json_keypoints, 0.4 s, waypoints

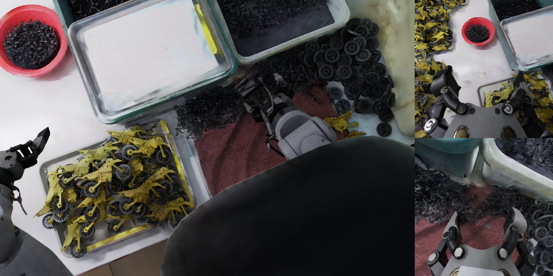R 382 -198 38, 71 1 -70, 26 -93 25, 99. L 457 348 211, 80 -22 -56, -27 -96 -1, 121. Camera 194 29 944, 14 -6 -99, -37 -93 0
{"right": {"points": [296.9, -199.5, 122.2, 366.6, -142.6, 22.9, 398.1, -253.8, 53.2]}, "left": {"points": [360.7, 374.0, 278.5, 437.7, 280.0, 210.9, 475.6, 415.4, 211.9]}}

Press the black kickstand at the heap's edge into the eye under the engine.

{"right": {"points": [293.9, -201.4, 116.8, 364.5, -143.3, 18.7, 395.3, -255.3, 47.6]}}
